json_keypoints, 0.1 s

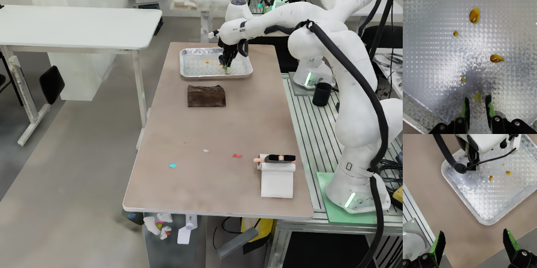R 320 -427 250, 26 35 -90, 88 -47 7, 87. L 448 -260 32, 11 -17 -98, -61 -79 7, 27. Camera 484 1274 869, 4 -77 -64, -100 -6 0
{"right": {"points": [288.8, -469.0, 358.7, 272.3, -402.3, 246.7, 366.8, -452.4, 254.3]}, "left": {"points": [434.6, -239.1, 149.9, 433.2, -278.0, 34.0, 461.8, -241.2, 30.8]}}

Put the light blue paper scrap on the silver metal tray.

{"right": {"points": [288.9, -469.1, 358.6, 272.5, -402.3, 246.6, 367.0, -452.3, 254.2]}, "left": {"points": [437.0, -229.6, 177.5, 435.4, -269.0, 61.6, 464.8, -231.2, 58.3]}}
